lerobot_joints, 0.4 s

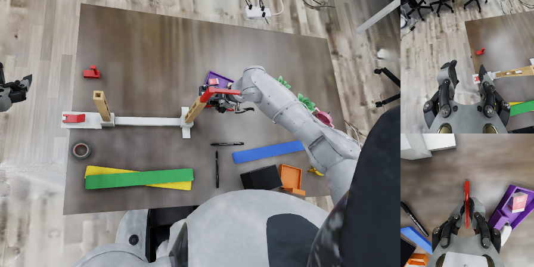R joints -25 -65 15 -65 -41 -42 59, 475 -99 16, 3 26 -96, 99 -11 1, 9. L joints -33 20 35 -108 12 -10 -24, 434 490 270, 82 -16 -56, -19 -98 0, 47. Camera 141 208 875, 24 -26 -94, -6 -96 26
{"right_j1.pos": -25.5, "right_j2.pos": -64.7, "right_j3.pos": 15.4, "right_j4.pos": -65.2, "right_j5.pos": -41.1, "right_j6.pos": -41.8, "right_j7.pos": 58.8, "right_grip.pos": 7, "left_j1.pos": -32.5, "left_j2.pos": 20.3, "left_j3.pos": 34.9, "left_j4.pos": -108.1, "left_j5.pos": 12.0, "left_j6.pos": -10.1, "left_j7.pos": -23.7, "left_grip.pos": 39}

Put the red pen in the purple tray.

{"right_j1.pos": -23.9, "right_j2.pos": -62.8, "right_j3.pos": 16.3, "right_j4.pos": -69.5, "right_j5.pos": -36.8, "right_j6.pos": -40.8, "right_j7.pos": 63.4, "right_grip.pos": 0, "left_j1.pos": -32.5, "left_j2.pos": 20.3, "left_j3.pos": 34.9, "left_j4.pos": -108.1, "left_j5.pos": 12.0, "left_j6.pos": -10.1, "left_j7.pos": -23.7, "left_grip.pos": 39}
